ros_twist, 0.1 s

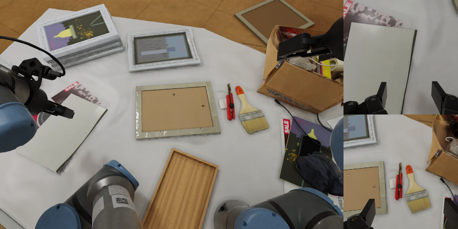R 374 -309 409, 48 0 -88, 1 -100 0, 88. L 323 336 200, 21 -3 -98, -27 -96 -3, 61. Camera 81 -27 719, 42 1 -91, 2 -100 0

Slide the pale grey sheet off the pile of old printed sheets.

right_twist: {linear: {x: 0.000, y: 0.000, z: 0.000}, angular: {x: 0.00, y: 0.00, z: 0.00}}
right_gripper: {position: 0.088}
left_twist: {linear: {x: -0.065, y: 0.021, z: -0.263}, angular: {x: 0.09, y: 0.35, z: -0.38}}
left_gripper: {position: 0.047}
